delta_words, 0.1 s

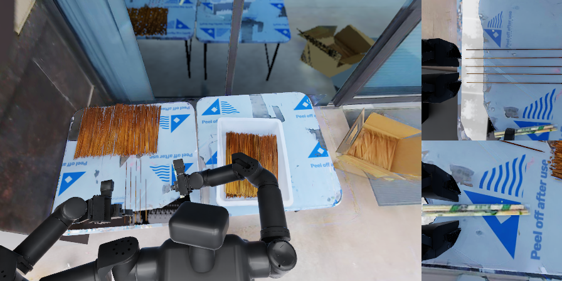R -159 1270 381, -19 95 26, 95 12 27, 37. L -396 1149 204, 11 99 10, 98 -12 13, 11. Camera 1288, 1 88 47, 100 -1 0

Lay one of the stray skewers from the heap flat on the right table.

R left 1 up 4 away 2 tipaway 0 open 1 L right 0 tipaway 0 open 1
